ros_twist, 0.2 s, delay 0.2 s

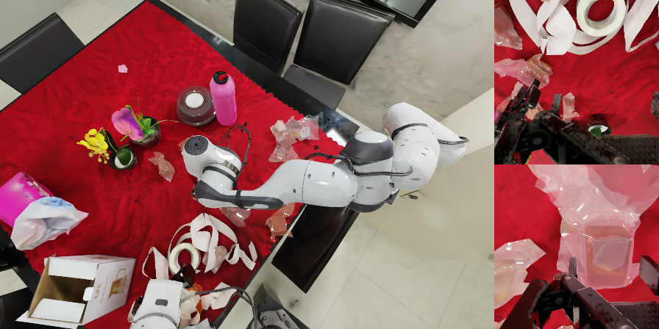R 533 135 91, 2 18 -98, -35 92 16, 65. L 374 389 344, 38 -18 -91, 36 93 -3, 87. Camera 255 200 1022, 19 -26 -95, -80 -60 0

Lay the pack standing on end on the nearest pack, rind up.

right_twist: {linear: {x: -0.045, y: -0.129, z: 0.044}, angular: {x: -0.05, y: 0.02, z: -0.01}}
right_gripper: {position: 0.088}
left_twist: {linear: {x: 0.016, y: -0.091, z: -0.056}, angular: {x: -0.04, y: 0.06, z: -0.44}}
left_gripper: {position: 0.087}
